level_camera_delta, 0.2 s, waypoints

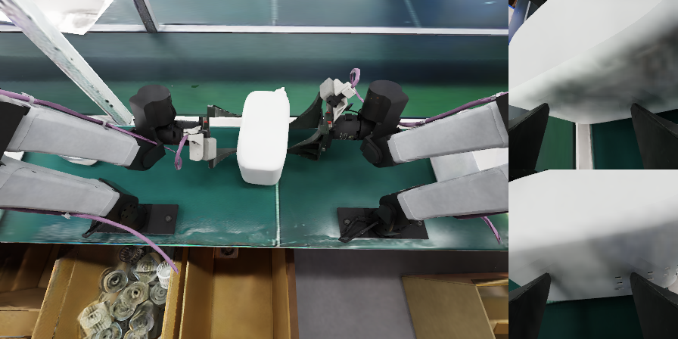R 90 462 282, -99 12 11, 13 17 98, 79. L -46 461 291, 98 18 4, -9 66 -75, 81. Camera 567, -1 92 39, 100 1 0

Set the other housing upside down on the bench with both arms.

R494515498501497499501 L510511489498508499499
